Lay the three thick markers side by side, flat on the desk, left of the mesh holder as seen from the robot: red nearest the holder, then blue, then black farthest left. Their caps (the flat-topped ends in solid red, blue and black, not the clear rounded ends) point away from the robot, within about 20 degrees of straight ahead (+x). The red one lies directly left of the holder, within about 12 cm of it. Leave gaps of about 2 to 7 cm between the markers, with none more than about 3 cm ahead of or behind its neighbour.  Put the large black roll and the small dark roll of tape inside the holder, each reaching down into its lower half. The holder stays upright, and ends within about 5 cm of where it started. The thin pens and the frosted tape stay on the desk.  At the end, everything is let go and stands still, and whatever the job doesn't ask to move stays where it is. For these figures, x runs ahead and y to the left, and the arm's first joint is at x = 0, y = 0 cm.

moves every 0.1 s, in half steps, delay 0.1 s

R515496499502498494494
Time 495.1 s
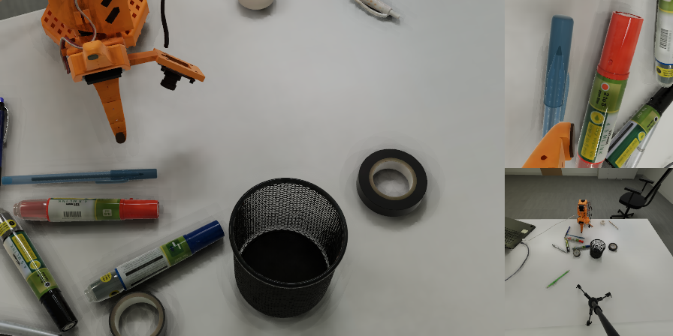C563 R471633324519576437524435428133

R533494502506494487494
R560494509519488481480
R580496511526486477483
R596500516536488478469
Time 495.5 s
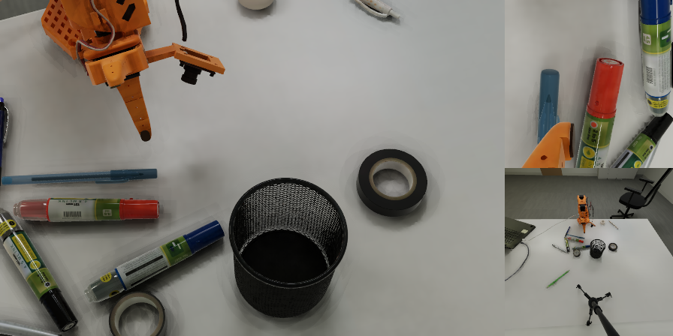C563 R479632324529577443519437425118

R603500518542494482478
R613500521546504487464
R616502525549512492475
R612502523545520498465
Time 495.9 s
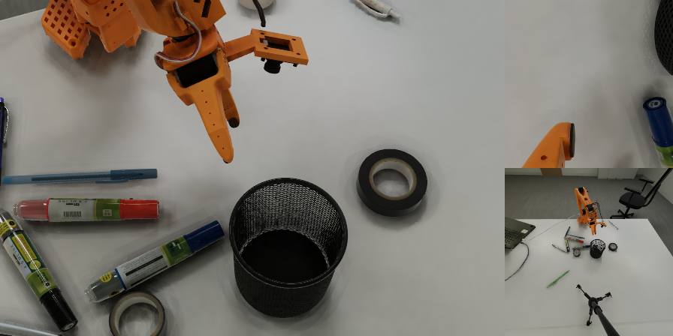C563 R503629326541585467506462408072

R607502522540524500477
R594502520533526502471
R582504518526524504482
R567510513520520504481
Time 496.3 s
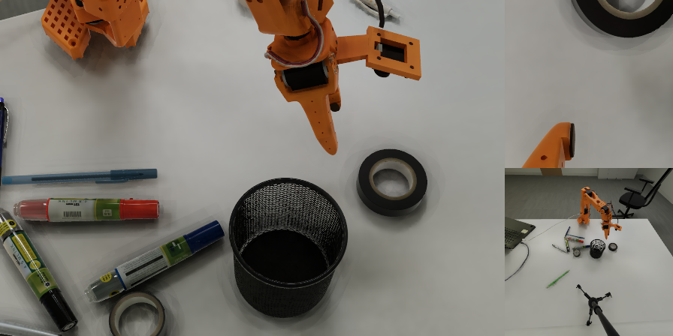C563 R523628329537591481485486402037

R555516511517518505489
R537520510511510504492
R522524509506502502500
R509516505
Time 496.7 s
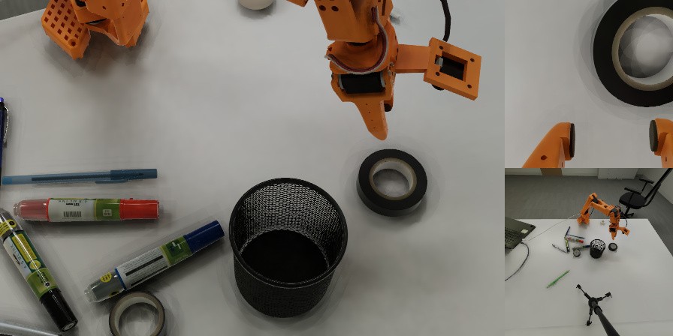C563 R531631329535592485476493403025

R503508503501498503500
R501504503
R501506504
R500506506
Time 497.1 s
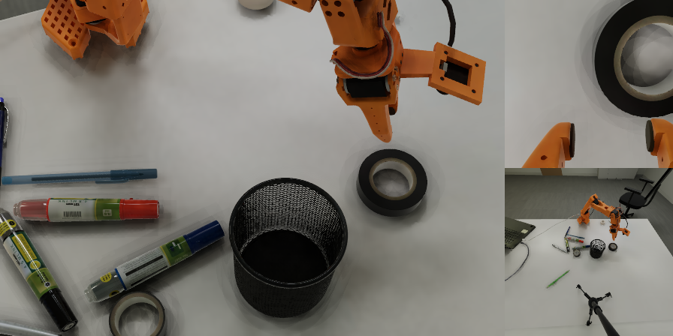C563 R531631329535592484476493403025

R500506506
R500506506
R501506504
R501506504
R500506506
R500506506
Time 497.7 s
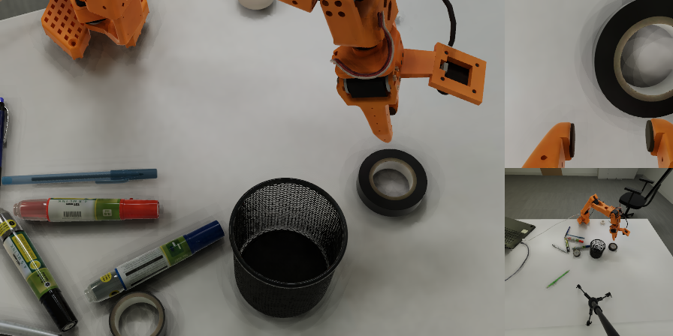C563 R531631329535592484476493403025

R500506506
R501506504
R500506506
R500506506
R505524491498498499500
R511542478496498499500
R511552485
R512552489
R513542494
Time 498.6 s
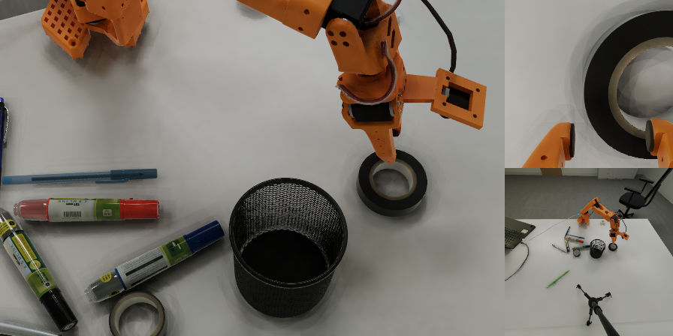C563 R534639326536592484476492403025

R509536497
R501522498501500504488
R490514497504502508488
R495506503503500505486
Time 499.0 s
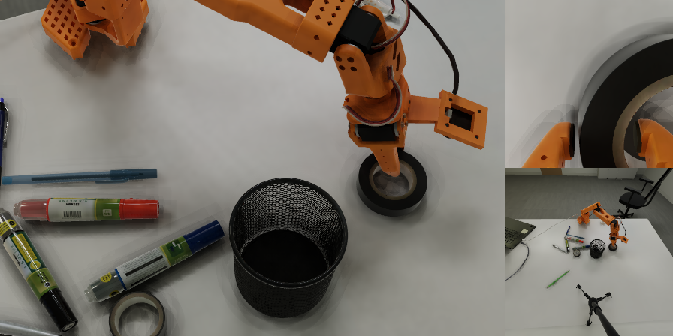C563 R535643325535592484476492403018

R501504509501500503492
R503506509502498501493
R502506507501498503493
R501504504501498503493
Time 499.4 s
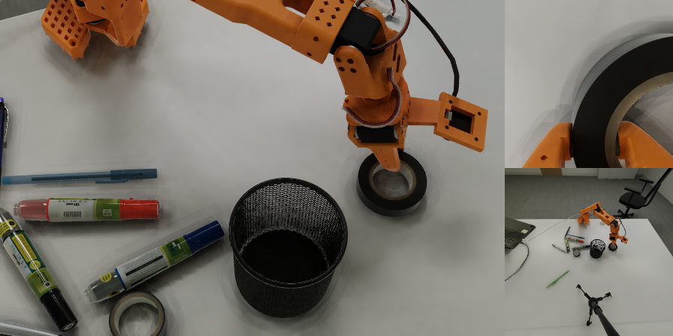C563 R535643325535592484475492403014

R501504504
R500504506
R500506506
R500504506
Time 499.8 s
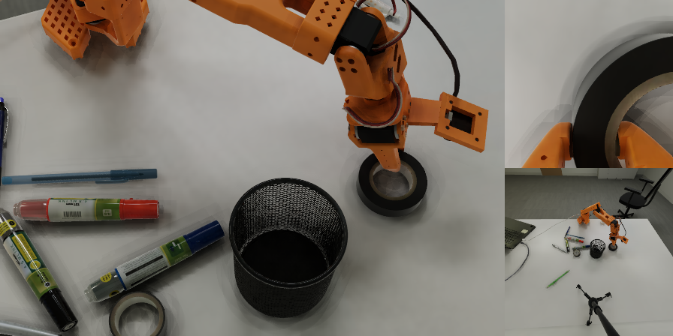C563 R535643325534592484475492403014

R500506506
R500506506
R500506506
R500506506
R500506506
R500506506
R498476499501502498490
R496448494499506496490
R485420493504528489490
R476408490512550483490
R471398478516572469490
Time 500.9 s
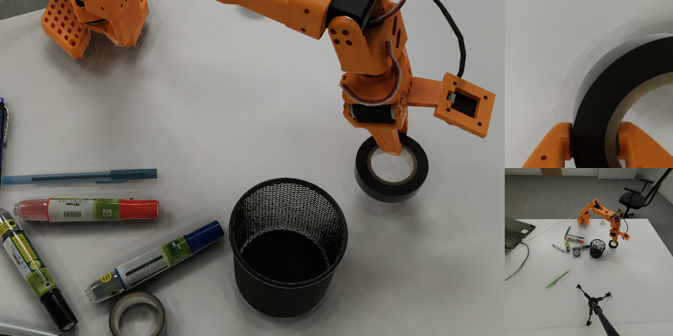C563 R532629323537591481458499409014

R471394467518586456490
R465398453518590451490
R461410445518588449490
R452440434520590450490
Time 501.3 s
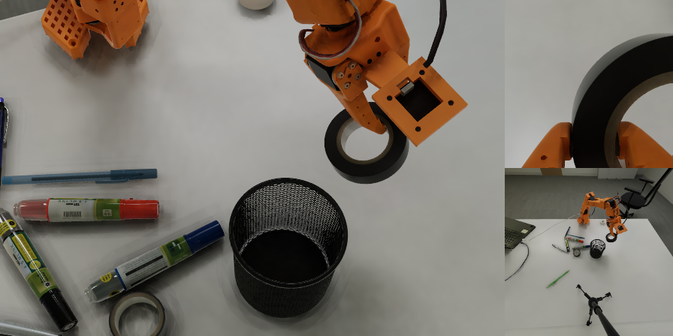C563 R524610314548581466416532456014

R445462428524590453490
R442486427525584460490
R445496430522578463490
R462508454517550478490
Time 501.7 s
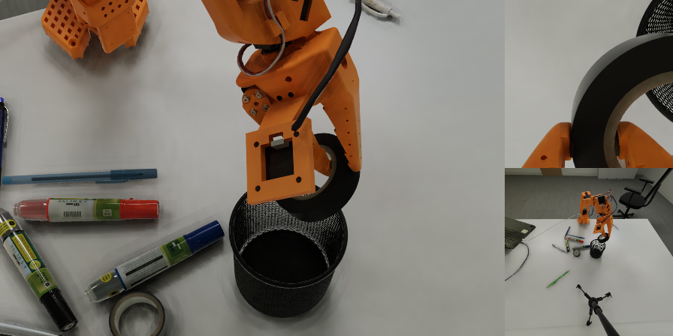C563 R512604300544573448422560519014

R480518477513524494490
R499514496509508499490
R508502502500498500490
R509498505
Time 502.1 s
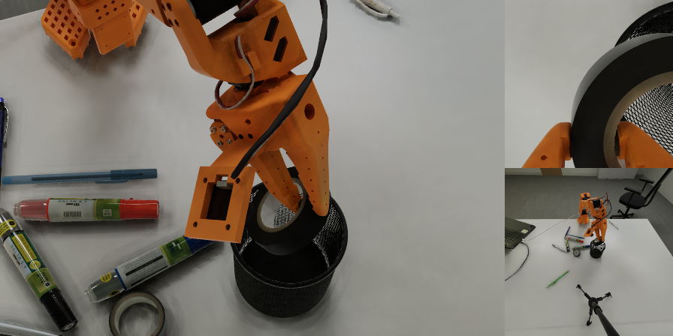C563 R510607297541575448426561530014

R507498504
R505498504
R505500504
R505502504
R503500503
R504500501
R506498502
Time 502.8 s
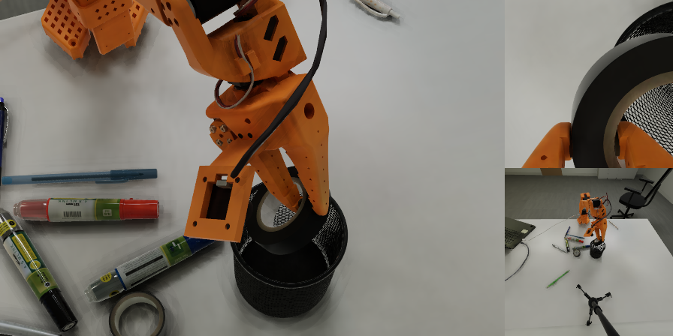C563 R509607297541575448426561530014

R505502504
R505500504
R505500504
R504498501
R504500501
R508520502508500502490
R511538506515500507490
R513548500514500509490
R514546496509500505490
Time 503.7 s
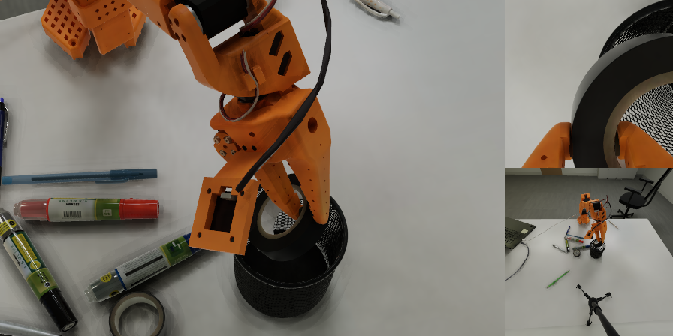C563 R510612296538579452424556533014

R507550498510500507490
R499556502516502509490
R499548497512504508490
R500538494507502504490
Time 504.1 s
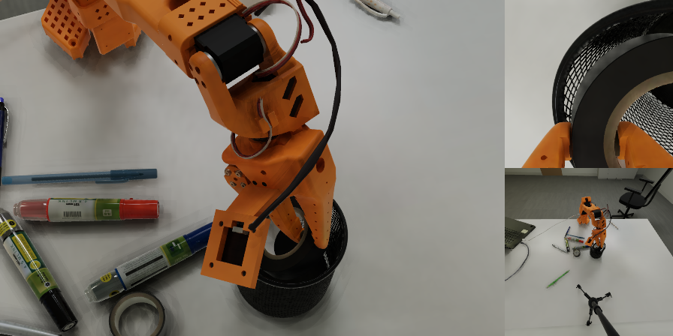C563 R510621296533585458421549538014

R501538496509502505490
R499544502512502508490
R497542501512502508490
R499534502510502507490
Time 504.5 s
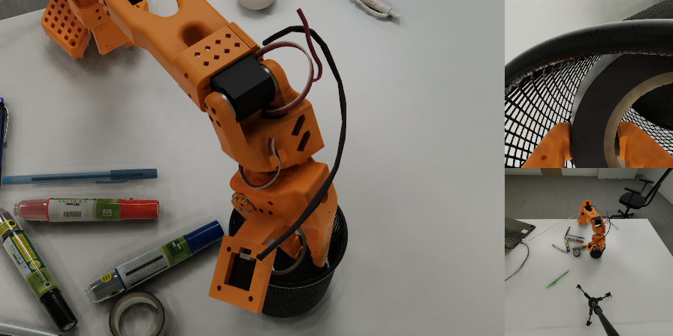C563 R510630295528589463419543541014

R504516501505498504515
R509506505500496500515
R507502504500496500512
R504506506
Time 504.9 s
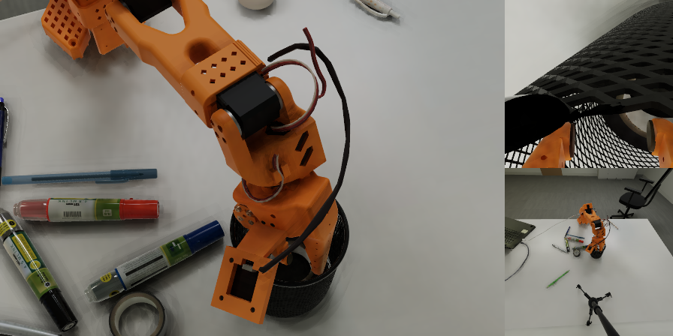C563 R510631295528589464419542541028

R503506505
R505502504
R504504506
R503506505
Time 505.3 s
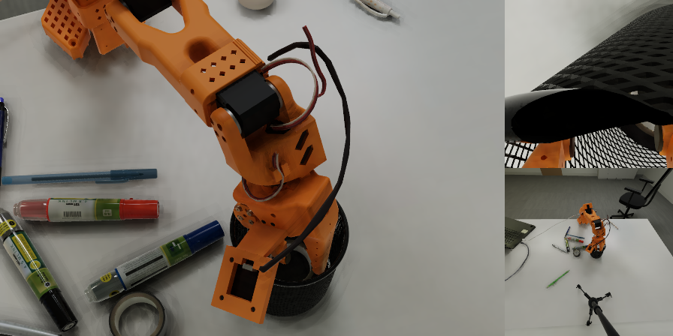C563 R511630295528589463419543541028

R503506505
R503506505
R503506505
R503506505
R504508506
R503508505
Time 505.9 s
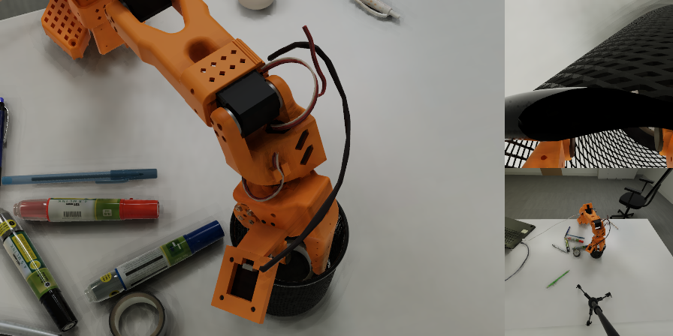C563 R511630295528589463419543541028

R503506505
R506480506495500496500
R508454507489500490500
R499426508484494491500
R489420513483490495500
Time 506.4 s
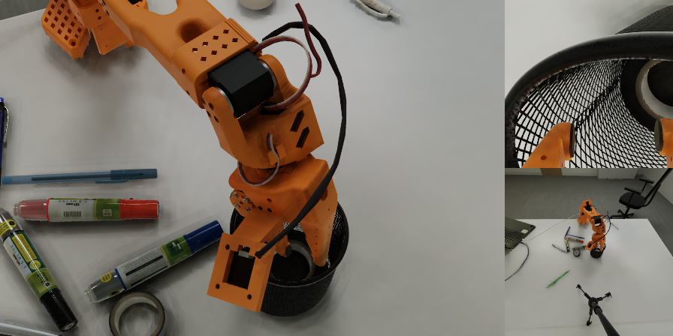C563 R511621295533584457422550537028

R446440497485482514492
R404466480486476536492
R386522474506472548490
R390570484525464554495
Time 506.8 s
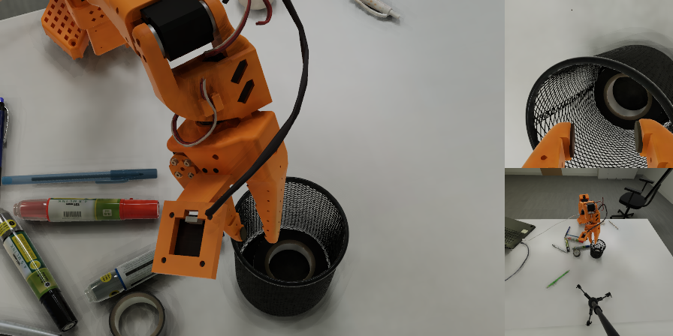C563 R495613293524586454408535517019

R409586488530464545500
R425584491528468532500
R461564492517480518500
R485546489508492507500
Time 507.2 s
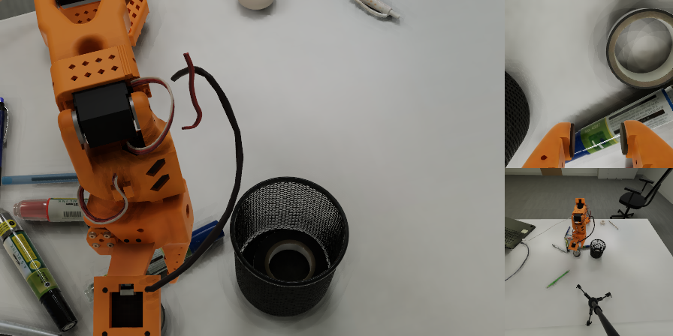C563 R479628290508596474400508499017

R501526496503494503500
R506510502
R507504504
R507506504
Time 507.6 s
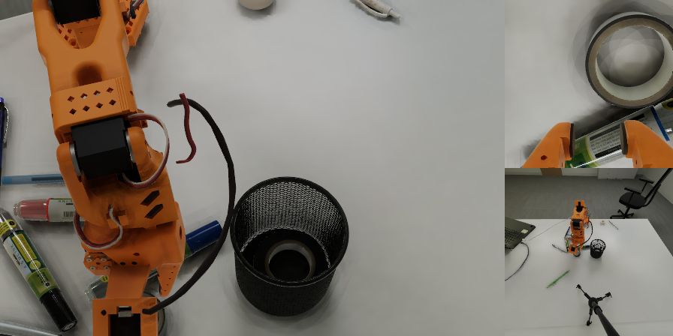C563 R479631289507596474400507498017

R506504502
R503504503
R503506503
R503504503
R506504502
R505504504
R503504503
R504504501
R504504501
R505506504
R505504504
R507524498502500501500
R513542494503502499500
R512550495
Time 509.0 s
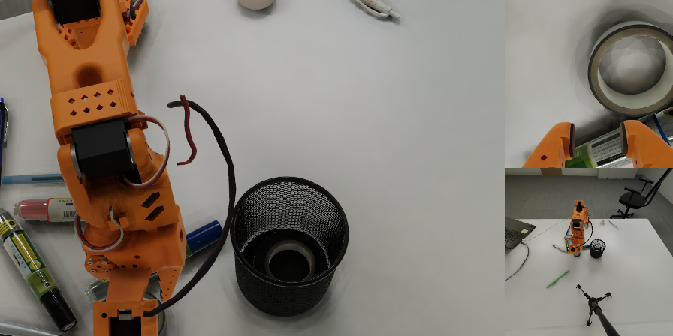C563 R479632288508596472400508498017

R513548494503500499500
R512540495
R509532497
R498518499502504501491
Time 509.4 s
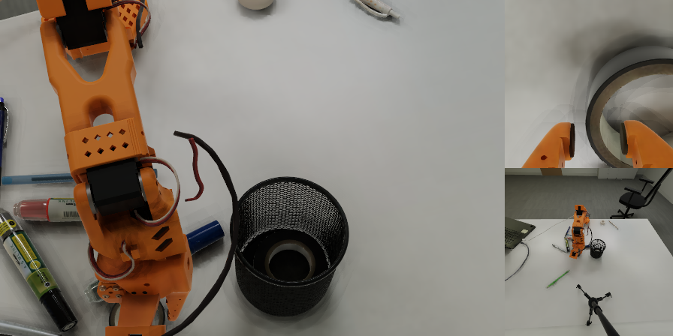C563 R480641286508596474400508498017

R487506502502506501491
R493504502502504501487
R503506505502498501493
R504506506502498501496
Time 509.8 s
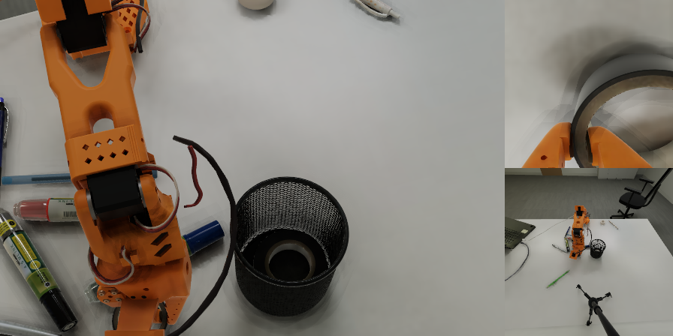C563 R479642286507596474400508499005

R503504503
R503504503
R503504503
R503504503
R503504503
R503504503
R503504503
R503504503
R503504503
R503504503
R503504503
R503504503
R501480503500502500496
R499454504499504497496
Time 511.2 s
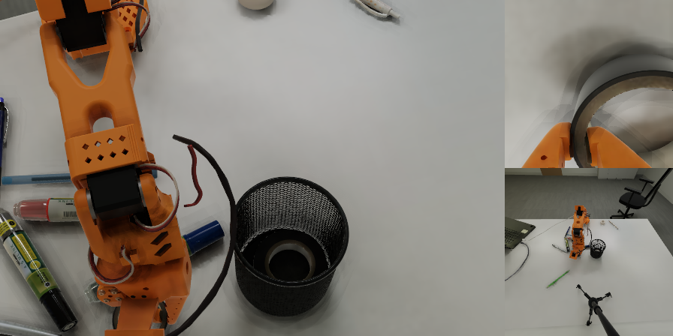C563 R479641287507596474400507499005

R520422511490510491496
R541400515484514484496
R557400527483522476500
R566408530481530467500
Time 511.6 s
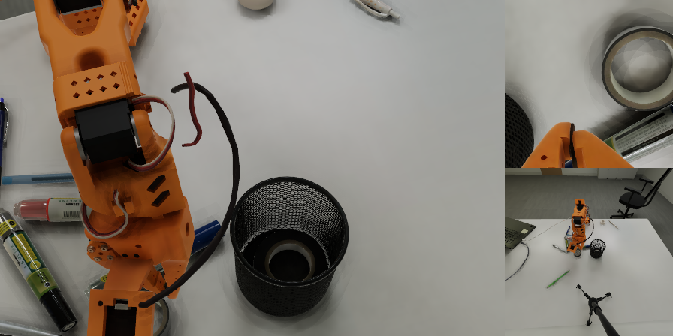C563 R484622289513592463403519512000

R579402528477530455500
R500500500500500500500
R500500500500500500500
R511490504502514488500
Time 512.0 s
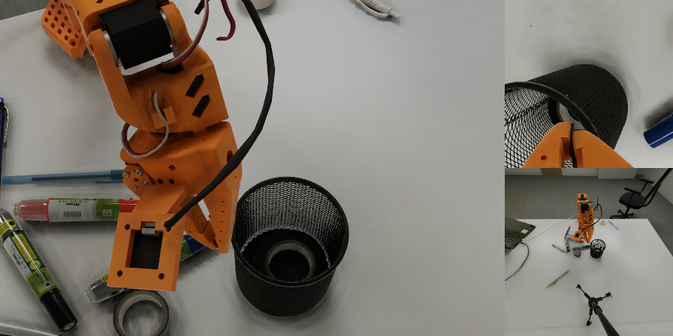C563 R489614291520587455408533523000

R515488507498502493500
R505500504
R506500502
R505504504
